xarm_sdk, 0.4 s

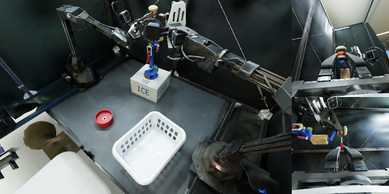R 193 -43 465, 62 78 3, -3 -1 100, 7. L 203 36 460, 8 -63 77, -98 -19 -4, 23. Camera -345 -354 654, 54 42 -73, 62 -79 0
right.set_servo_cartesian([193.3, -42.6, 465.1, 88.2, 1.1, 141.4])
right.set_gripper_position(100)
left.set_servo_cartesian([202.8, 36.2, 460.5, -3.3, -39.2, 102.8])
left.set_gripper_position(324)

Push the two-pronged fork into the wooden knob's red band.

right.set_servo_cartesian([193.6, -42.8, 465.0, 88.3, 1.1, 141.3])
right.set_gripper_position(0)
left.set_servo_cartesian([203.5, 35.3, 459.8, -3.3, -39.1, 102.8])
left.set_gripper_position(744)
